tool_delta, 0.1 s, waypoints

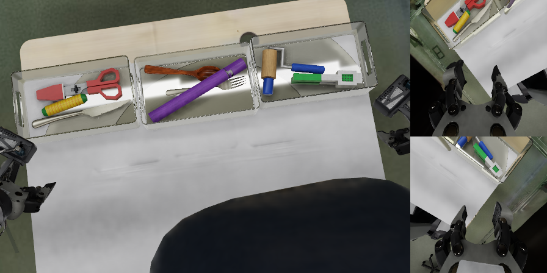R 356 923 172, -32 88 34, 72 -1 69, 60. L -319 924 66, 21 88 42, 90 0 -44, 59. Camera 1117, 0 99 16, 100 0 0

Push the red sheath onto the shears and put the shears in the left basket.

done
